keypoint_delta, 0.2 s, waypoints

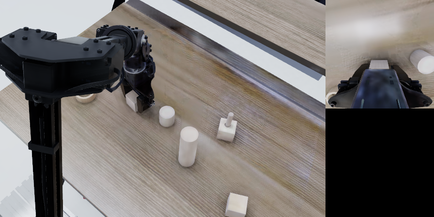R -51 581 429, 0 100 0, 65 0 -76, 37. Camera 602, 0 82 57, 100 0 0

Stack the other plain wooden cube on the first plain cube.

R502478499523501471475501527
